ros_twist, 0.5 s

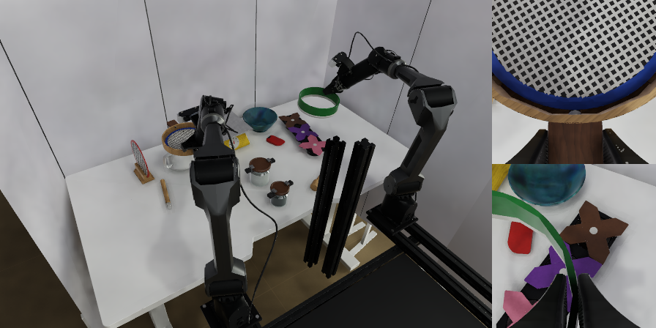R 398 -335 232, 64 29 -71, 41 -91 0, 6. L 388 176 178, 41 3 -91, 8 -100 0, 30. Camera -393 497 848, 64 -40 -66, -53 -85 0

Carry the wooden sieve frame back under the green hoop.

right_twist: {linear: {x: 0.000, y: 0.000, z: 0.000}, angular: {x: 0.00, y: 0.00, z: 0.00}}
right_gripper: {position: 0.000}
left_twist: {linear: {x: -0.084, y: -0.054, z: -0.053}, angular: {x: 0.01, y: 0.00, z: 0.44}}
left_gripper: {position: 0.000}
